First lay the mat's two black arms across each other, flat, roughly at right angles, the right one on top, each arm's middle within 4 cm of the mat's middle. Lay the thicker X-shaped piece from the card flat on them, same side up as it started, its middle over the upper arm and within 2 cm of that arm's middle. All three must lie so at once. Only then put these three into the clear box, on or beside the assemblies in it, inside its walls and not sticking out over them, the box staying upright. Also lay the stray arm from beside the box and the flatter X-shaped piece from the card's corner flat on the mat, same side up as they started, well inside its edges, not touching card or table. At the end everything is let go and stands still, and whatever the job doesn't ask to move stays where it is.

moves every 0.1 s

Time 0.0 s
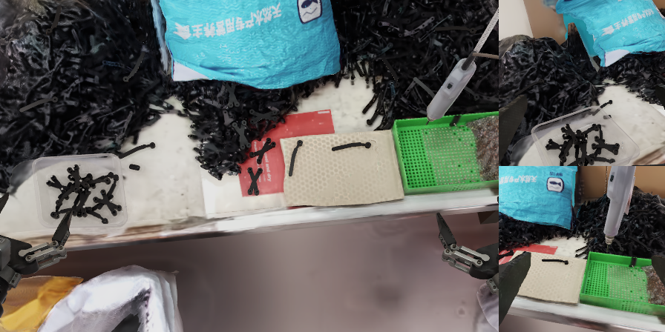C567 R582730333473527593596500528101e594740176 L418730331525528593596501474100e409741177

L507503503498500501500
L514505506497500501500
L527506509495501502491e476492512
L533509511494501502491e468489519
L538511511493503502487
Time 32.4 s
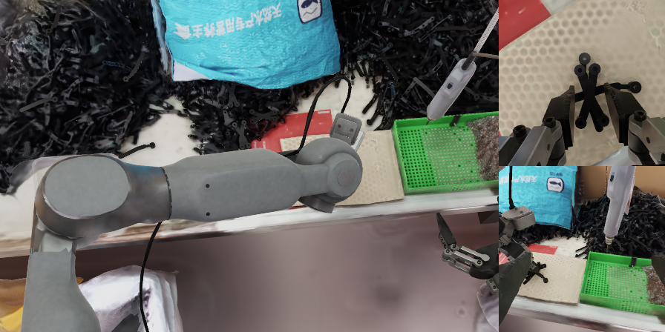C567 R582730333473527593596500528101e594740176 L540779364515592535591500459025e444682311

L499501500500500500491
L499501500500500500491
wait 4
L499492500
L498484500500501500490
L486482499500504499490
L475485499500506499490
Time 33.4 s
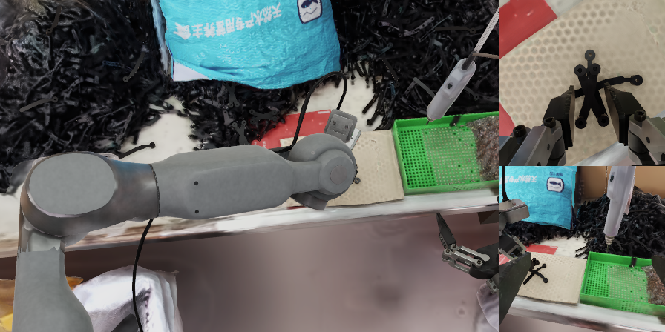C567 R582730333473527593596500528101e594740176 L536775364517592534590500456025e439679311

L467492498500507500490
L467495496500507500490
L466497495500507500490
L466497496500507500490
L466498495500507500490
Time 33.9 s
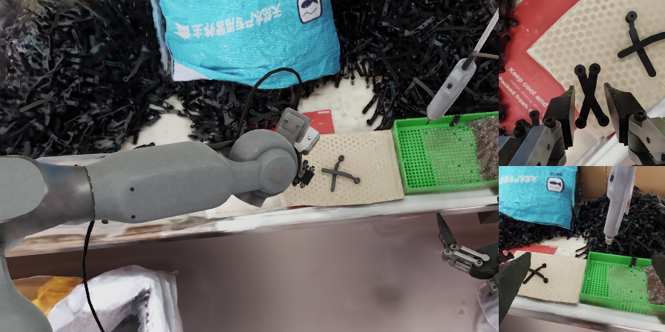C567 R582730333473527593596500528101e594740176 L519773362521592533583500445025e421675307

L465498495500507500490
L466498495499507501490e473478488
L466497496499507501490e476474488
L464495499501507501490
L462497497500506500490
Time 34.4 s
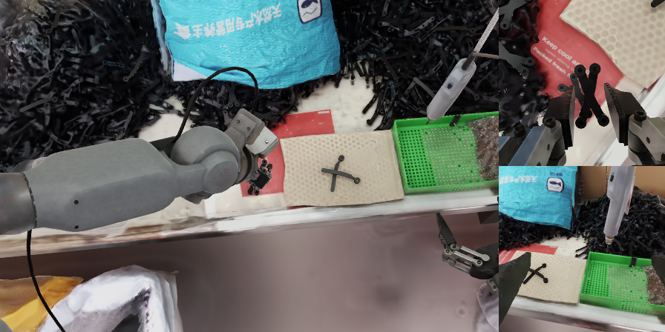C567 R582730333473527593596500528101e594740176 L501772360525592529576501435025e406667300

L465498495500506500490e476481484
L465498496500506500490e480478484
L464497497500507501490
L463497498500506501490
L465497497500506500490
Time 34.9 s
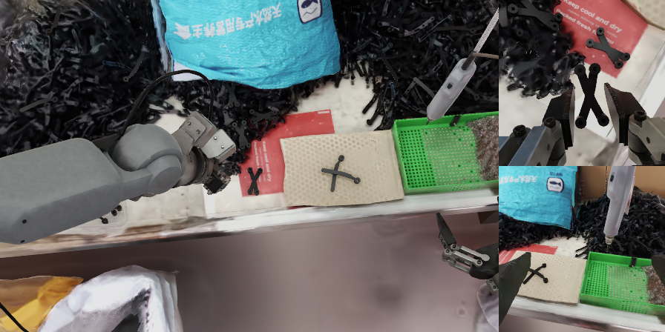C567 R582730333473527593596500528101e594740176 L486772357528592527568501426025e396661292

L465497497500506500490e485481483
L464498497499506500490e489478484
L463497498500506501490
L462497499500505501490
L464497499500506500490
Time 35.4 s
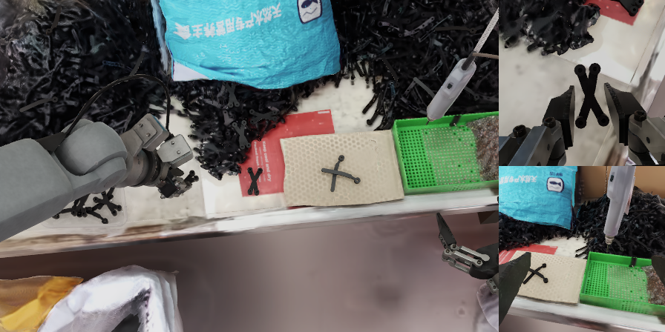C567 R582730333473527593596500528101e594740176 L466771354531593522557500418025e387655282

L465497500501506500490e491485485
L464497499500505500490e493484486
L462497499500506501490
L462498501501506500490
L463499500500505500490
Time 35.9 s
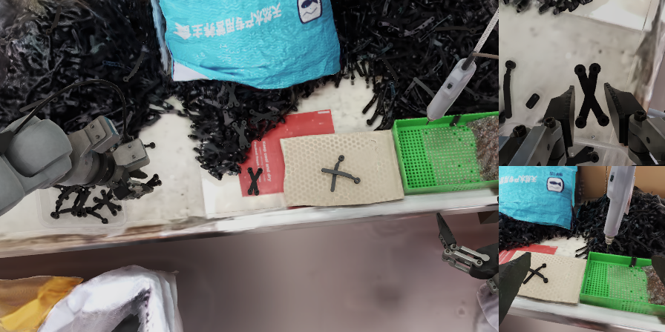C567 R582730333473527593596500528101e594740176 L449771352534592518546500411025e382651275

L463499499500505500490
L464498500501506500490
L466499500500505500490
L478499501
L483504502500502500490
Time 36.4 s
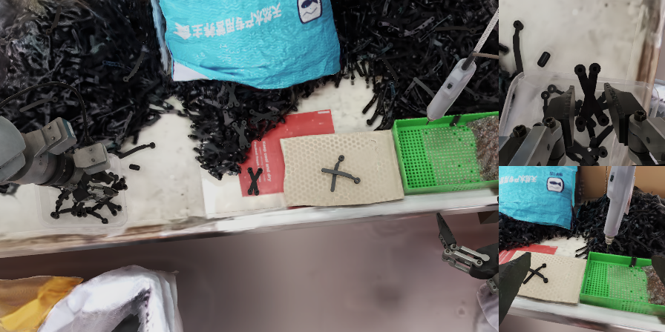C567 R582730333473527593596500528101e594740176 L435771351535593515539500408025e379651270

L486508500501504500490
L485510500500503500490
L489509499
L493504501e497506499
L497505500500501500490e497506499
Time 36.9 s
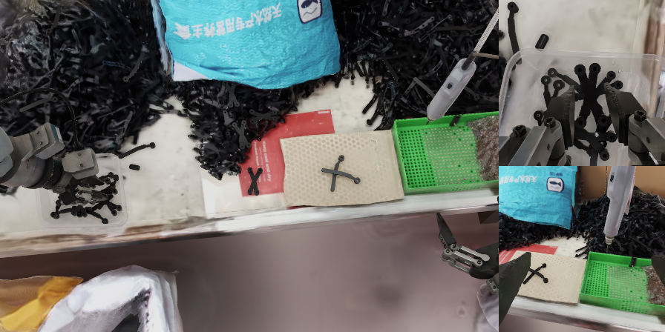C567 R582730333473527593596500528101e594740176 L430775350536592513534500406025e378653270

L500505501
L500506501500501500490
L500506501
L501505502500502500490
L501504501
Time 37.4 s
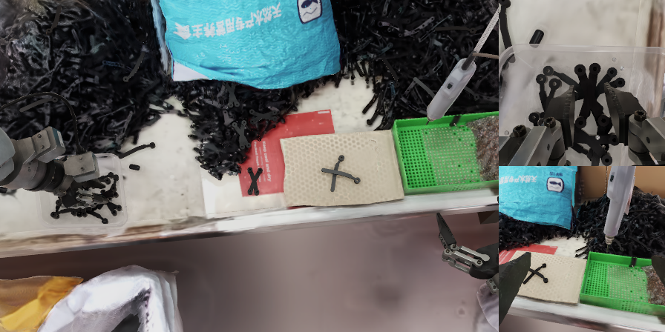C567 R582730333473527593596500528101e594740176 L429778350536592512532500405025e378655271

L500503502
L500501502501500500514
L501499502501500500512
L501499500500500500509
hold
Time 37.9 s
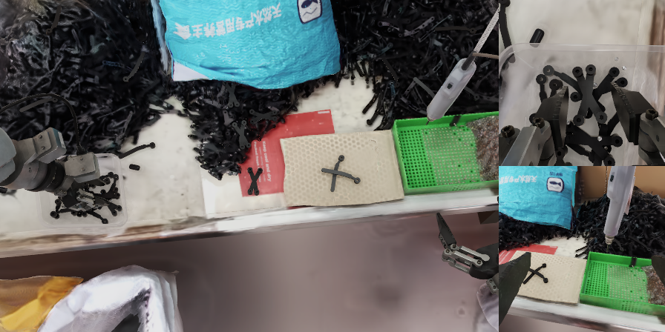C567 R582730333473527593596500528101e594740176 L429779350536592512531500405036e378655272

hold
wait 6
L500492500
L500484500
L504479509
L508478515
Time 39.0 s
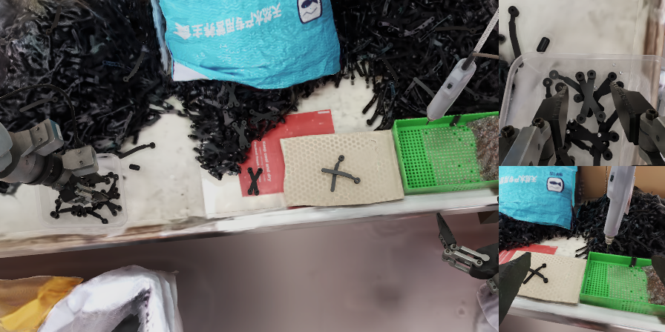C567 R582730333473527593596500528101e594740176 L430774351536592512532500405036e378654271

L513486525501499500495
L516495531501499500495
L516504531500500501493
L515506531e517515525
L515509531500499500495e516519523
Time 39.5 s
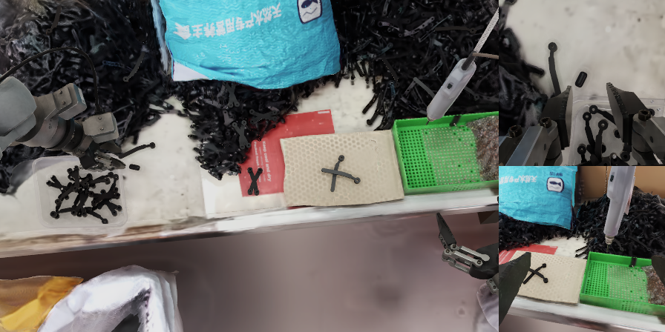C567 R582730333473527593596500528101e594740176 L437771365536593512532500405029e386655281

L514511529
L509508518
L506509514
L506511513
L507512512
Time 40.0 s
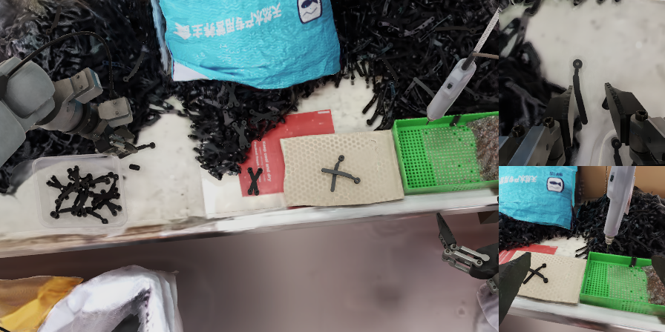C567 R582730333473527593596500528101e594740176 L442776375536592513533500406026e393661290

L506509510
L504506507
L503506505
L503507504
L503508503
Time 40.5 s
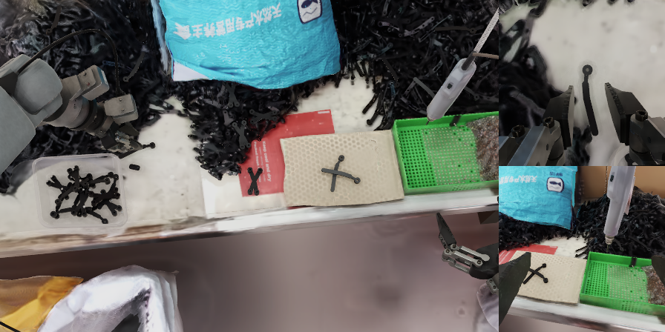C567 R582730333473527593596500528101e594740176 L443779378536592513533500406026e396664293

L503507503
L503507504
L503506503
L502504502
L501502501
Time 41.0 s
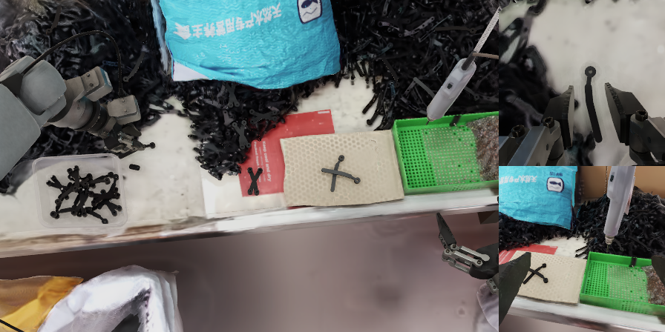C567 R582730333473527593596500528101e594740176 L444782379536592513533500406026e397666294

hold
hold
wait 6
L503503500
L504506500
L504507499
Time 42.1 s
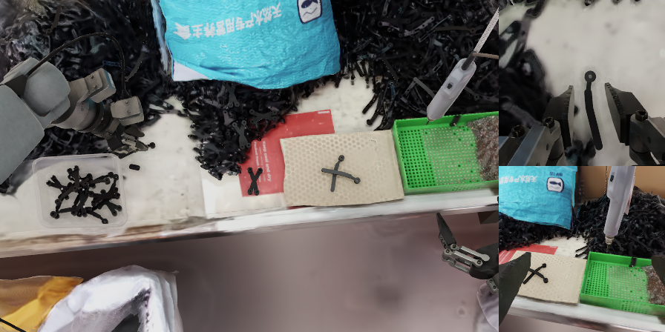C567 R582730333473527593596500528101e594740176 L445783379536592513533500406026e398667295

L502506500
L501506500
L501507500
L500505500
L500503500
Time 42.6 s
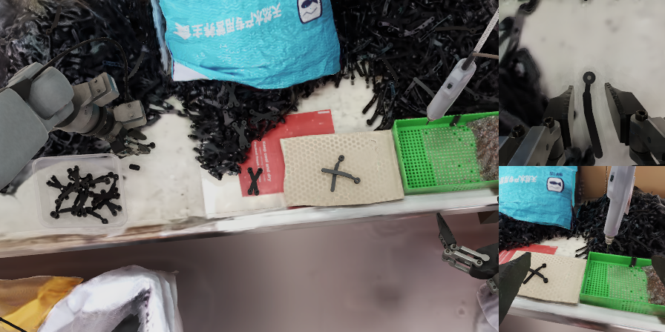C567 R582730333473527593596500528101e594740176 L446786379536592513533500406026e399668295

L500502500
hold
hold
L500500500500499500480
L500500500500499500480
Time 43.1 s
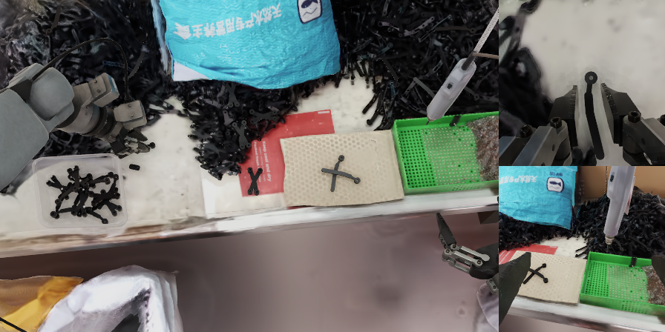C567 R582730333473527593596500528101e594740176 L446787379536592513533501406016e399668295

L500500499500500500488
hold
hold
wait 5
L501493501
L503486501
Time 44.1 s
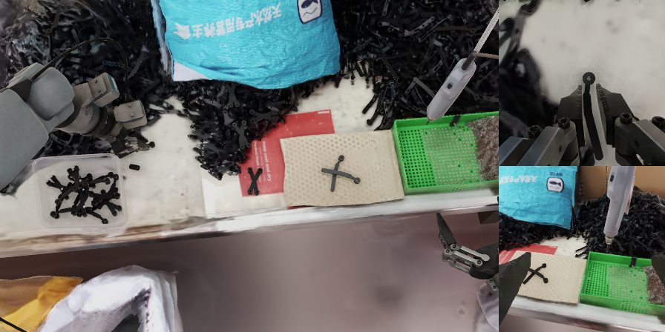C567 R582730333473527593596500528101e594740176 L446786379536592513533501406012e398668295

L510477503
L516472503
L525475497500494500490
L530481490500489500490
L532489480499488499490e487494489
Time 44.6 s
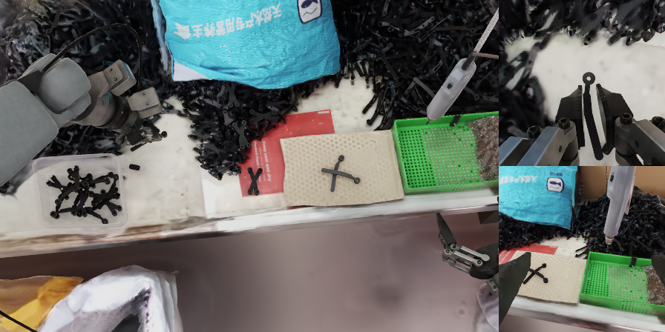C567 R582730333473527593596500528101e594740176 L455775379533593518545502411012e397661293

L531494477499488499490e487497490
L533496475499488498490
L533496475500488499490
L531496476500487499490
L533496475499487499490e506490502
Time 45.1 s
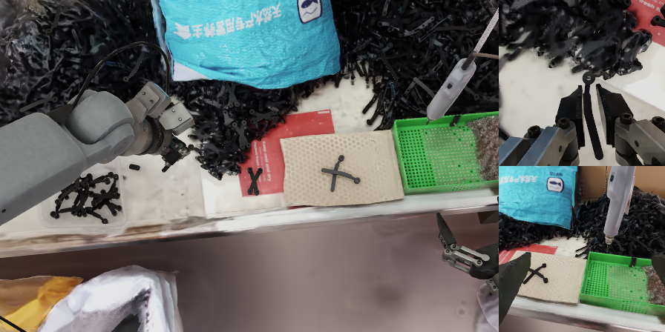C567 R582730333473527593596500528101e594740176 L469772369528592527567501426012e393661290

L533498476499487499490e514486507
L532499480500489501490
L532501484499488501490
L537501488499487499490
L538502493500487499490e532495518
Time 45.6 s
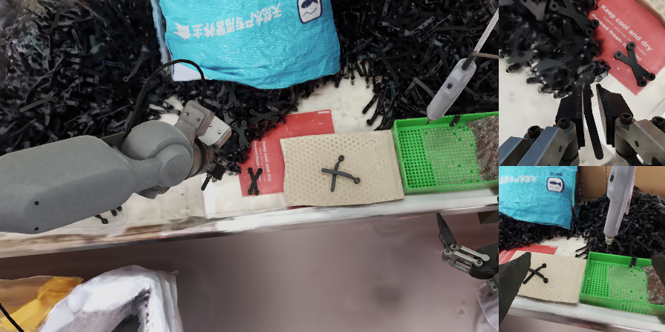C567 R582730333473527593596500528101e594740176 L485772363521592532584500446012e402658295

L537503496500488500490e537495519
L534504501500488501490
L534504506500487500490
L535504506500486500490
L536504507500486499490
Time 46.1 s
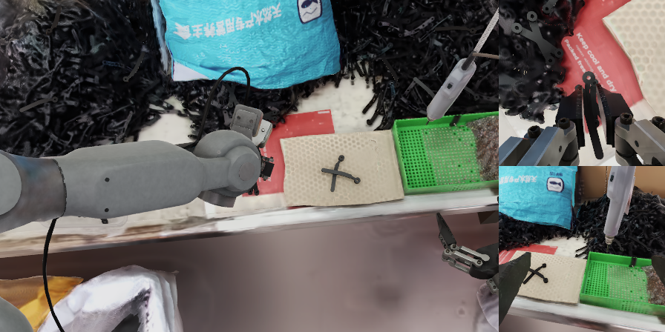C567 R582730333473527593596500528101e594740176 L502774365511592537595501468012e420660304

L536504506500487499490e529531514
L534504507500486500490e527540513
L538506504499485498490
L537505504499487498490
L522503504499492499490e518530504
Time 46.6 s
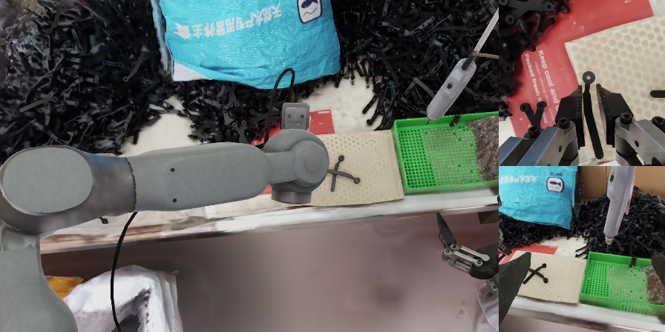C567 R582730333473527593596500528101e594740176 L518775369502592539600501491012e436673310

L517504505500493500490e512537502
L518509502499491499490
L520508500499493498490
L514506501499494499490e514523499
L507504502500496500490e507523498
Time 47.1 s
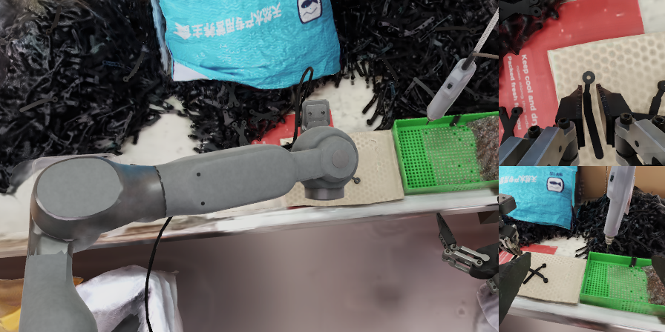C567 R582730333473527593596500528101e594740176 L524777371498592539600501503012e443685311

L507507497499497499490
L504508498
L503508500499497500490
L503508500500497500490e505514498
L502507499e502514498
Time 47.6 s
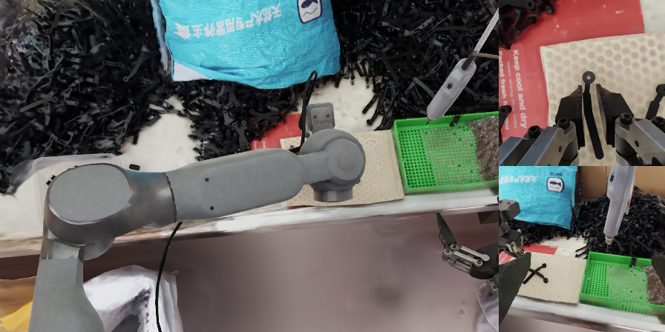C567 R582730333473527593596500528101e594740176 L525780371496592539600501507012e445690311

L503508497
L502505499
L502503499499499499514
L502502499500499499514
L502502499500500499512
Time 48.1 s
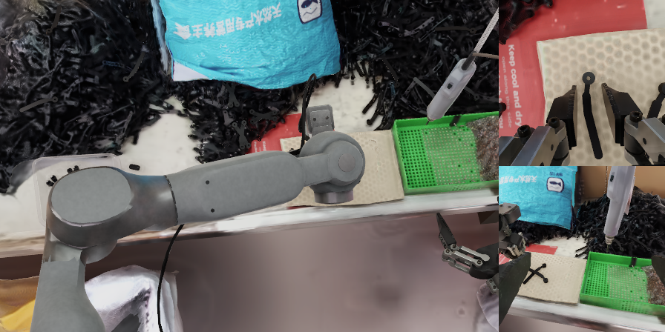C567 R582730333473527593596500528101e594740176 L526782371496592538600500508023e445693310

L502502499
hold
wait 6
L499495500500502501500
L500489500500504501500
L501488500501511500500
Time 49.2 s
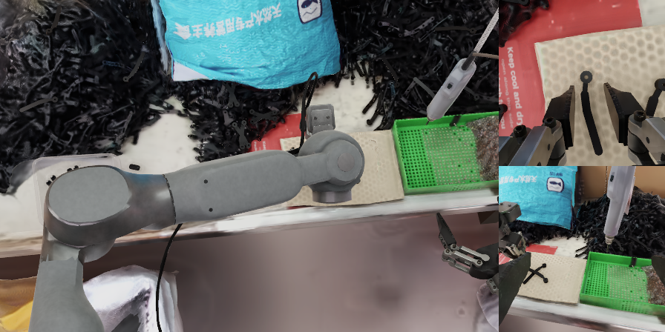C567 R582730333473527593596500528101e594740176 L527780371498592538600501502025e444692310

L503489499502517499500
L502492499502519500500
L503493497502519500500e481499499
L504493497502519500500e481500498
L506495495501519499500
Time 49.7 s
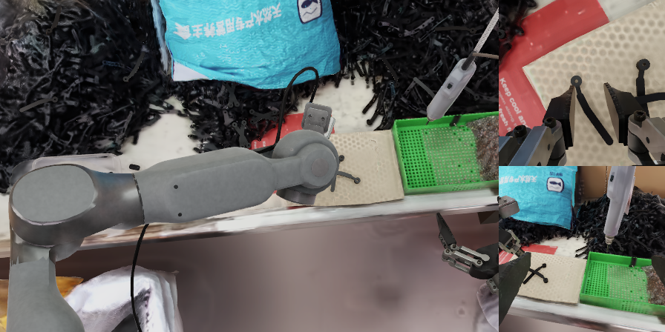C567 R582730333473527593596500528101e594740176 L528777370511591539596501471025e435689310

L507495495501519499500
L505495497501519499500
L505496497502519499500
L505497497502518499500e493477500
L506498496501518500500e497473501
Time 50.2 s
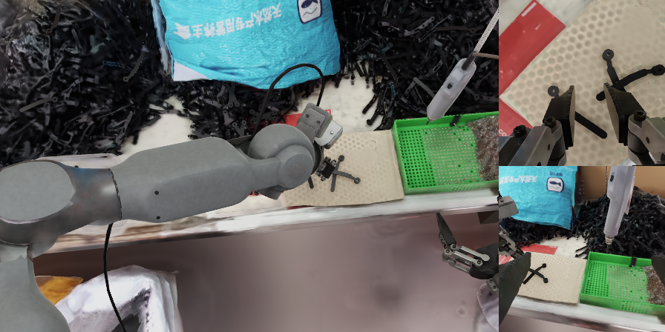C567 R582730333473527593596500528101e594740176 L532776367528590534578499437025e429683309

L503497500502519501500
L503498499502519499500
L502499499501518499500e501478500
L503499499501518499500e507473501
L504496502503518500500
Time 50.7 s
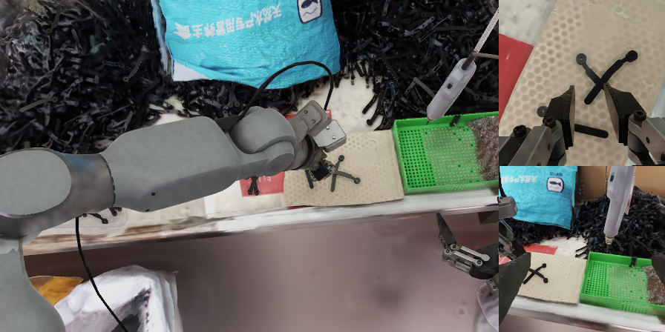C567 R582730333473527593596500528101e594740176 L535775365540589523550499414025e429673309

L503498501502518500500
L505498500501519499500
L505499500501519499500e514488501
L505499502502518499500e515491501
L505499502502518499500
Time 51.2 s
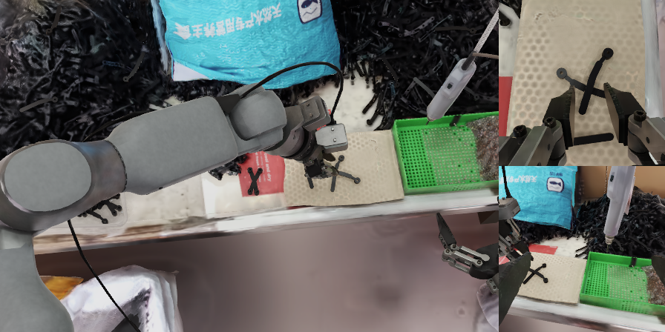C567 R582730333473527593596500528101e594740176 L538775363548587508517500401025e435669310

L505499501501518498500
L506500501501518498500
L505501501501518499500
L506502500500519499500e517521502
L506502501500518499500e518526502
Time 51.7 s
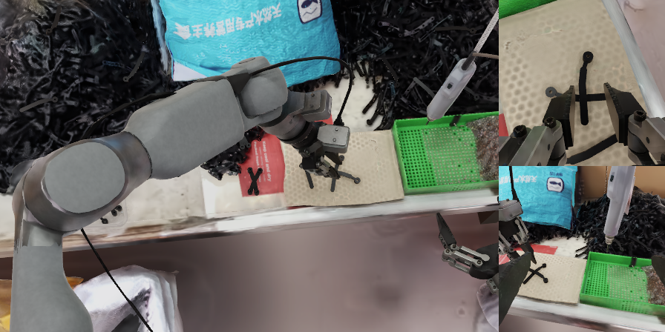C567 R582730333473527593596500528101e594740176 L540776362549587490481500402025e443673311

L509500502500514497500
L509499501500512498500
L505499502500506499500
L504499503
L501499501
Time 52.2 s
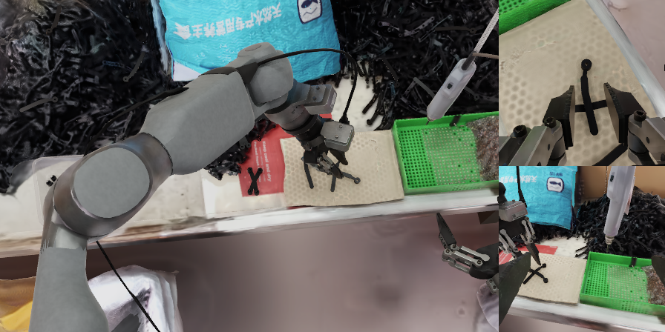C567 R582730333473527593596500528101e594740176 L542776362549586484468500405025e449679311

L502498500
L502498500
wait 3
L501504500
L501508500
L501509499
L502507499
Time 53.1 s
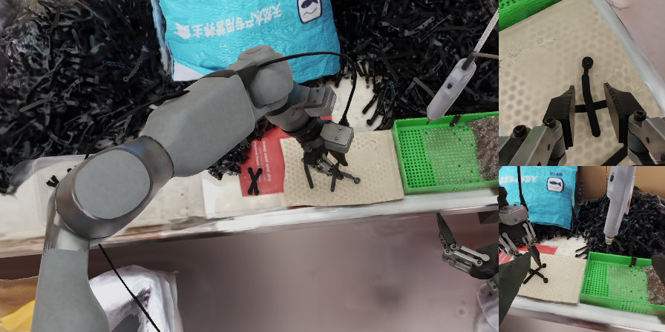C567 R582730333473527593596500528101e594740176 L542778362549585484468501405025e450682311

L501507499
L501507499
L501506500
L501503500
L501503499
